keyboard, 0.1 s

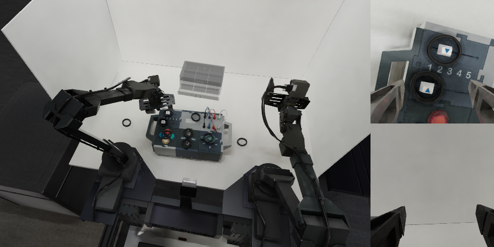R 353 603 584, 12 3 99, 99 6 -12, 67. L -108 812 622, 12 95 29, 99 -14 6, 62. Camera 976, 0 83 56, 100 0 0

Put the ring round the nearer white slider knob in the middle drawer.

L> f2 s2 k1 j1 x1
